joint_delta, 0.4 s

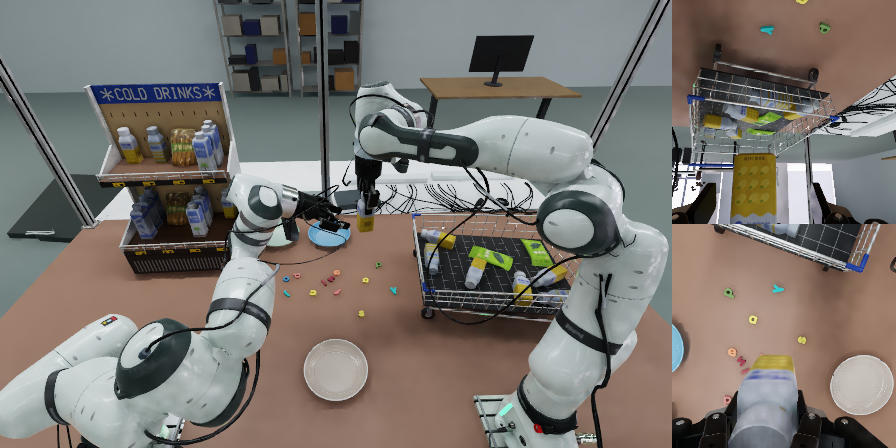R joints 26 8 19 -86 -4 95 124, 446 -112 433, 1 0 -100, -98 -19 -1, 46. L joints 59 -70 -77 -122 -128 101 -95, 444 -47 393, 21 -84 -50, 97 23 3, 78. Camera -361 8 996, 79 -3 -61, -4 -100 0

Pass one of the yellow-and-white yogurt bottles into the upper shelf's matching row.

R497525508530497491496460 L512529494518503492505499
